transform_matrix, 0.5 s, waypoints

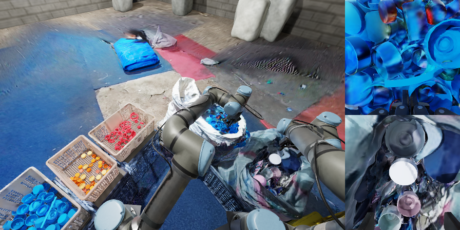R 378 -616 800, 0 0 -100, -43 -90 0, 87. L 579 -306 778, 0 0 -100, 25 -97 0, 4. Camera -91 61 1606, 67 3 -74, 5 -100 1
right matrix: 0.903 -0.429 -0.004 0.378 -0.429 -0.903 0.002 -0.616 -0.004 0.000 -1.000 0.800; gripper: 0.087
left matrix: 0.969 0.246 0.004 0.579 0.246 -0.969 0.004 -0.306 0.005 -0.003 -1.000 0.778; gripper: 0.004

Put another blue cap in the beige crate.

right matrix: 0.903 -0.429 -0.004 0.378 -0.429 -0.903 0.002 -0.615 -0.005 0.000 -1.000 0.800; gripper: 0.088
left matrix: 0.969 0.247 -0.005 0.576 0.247 -0.969 0.004 -0.296 -0.004 -0.005 -1.000 0.839; gripper: 0.000
